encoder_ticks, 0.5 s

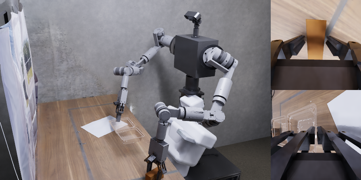R joints 159 -101 -108 -40 27 71 42, 578 112 114, 33 44 -84, 5 -89 -44, 6. L joints 56 56 -83 -66 -42 92 -33, 542 639 35, 12 -4 -99, 37 -93 8, 59. Camera 1020 1681 923, -32 -88 -34, -94 34 0
3858,897,822,1592,2355,2853,2529,6,2681,2687,1101,1303,1572,3090,1674,59

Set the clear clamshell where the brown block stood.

3858,897,822,1592,2355,2853,2529,5,2660,2658,1089,1244,1550,3167,1650,59
